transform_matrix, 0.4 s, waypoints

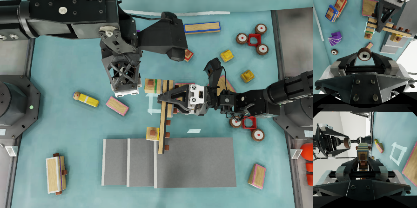R -2 -19 125, 7 100 -3, -1 -3 -100, 29. L 45 73 208, 0 1 -100, -99 -16 0, 51. Camera -131 8 668, 21 -1 -98, 0 -100 1
right matrix: 0.998 -0.010 0.070 -0.002 -0.070 -0.029 0.997 -0.019 -0.008 -1.000 -0.030 0.125; gripper: 0.029
left matrix: 0.164 -0.987 -0.003 0.045 -0.986 -0.164 0.011 0.073 -0.011 0.001 -1.000 0.208; gripper: 0.051

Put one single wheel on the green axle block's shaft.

right matrix: 0.997 -0.010 0.076 -0.001 -0.076 -0.015 0.997 -0.015 -0.009 -1.000 -0.016 0.129; gripper: 0.000
left matrix: 0.114 -0.993 0.001 0.030 -0.993 -0.114 0.010 0.037 -0.009 -0.002 -1.000 0.227; gripper: 0.010
